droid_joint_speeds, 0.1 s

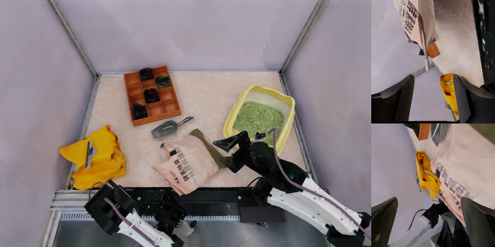R joints 51 22 32 -39 10 94, 142 -129 224, 68 57 -47, -36 -30 -88, 88. L joints -128 109 62 -82 -55 -30, -7 85 120, 86 -22 -46, -37 35 -86, 53. Camera -166 -16 970, 50 3 -87, 0 -100 -3

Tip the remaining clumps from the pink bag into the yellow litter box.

[-0.02, 0.00, 0.00, 0.00, -0.04, -0.03, 0.00, 0.01, -0.04, -0.01, 0.01, 0.01, 0.00, 0.40]
